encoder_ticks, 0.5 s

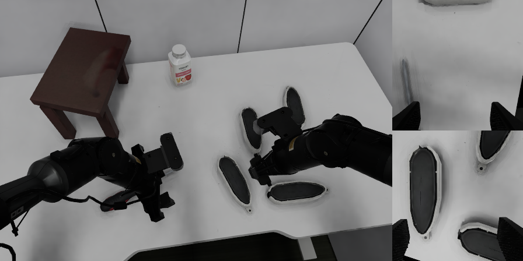R joints 28 86 -47 2 39 8, 269 -157 122, 27 17 -95, 33 -94 -7, 78. L joints -33 95 -53 -25 39 62, 250 74 95, 5 -38 -92, -97 -23 4, 62. Camera 29 29 693, 52 -6 -86, -11 -99 0
2361,3023,1508,2068,2497,2140,78,1669,3130,1446,1763,2494,2751,62

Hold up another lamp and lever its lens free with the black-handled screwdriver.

2464,3160,1424,1983,2486,2302,78,1827,3038,1579,1696,2454,2874,62
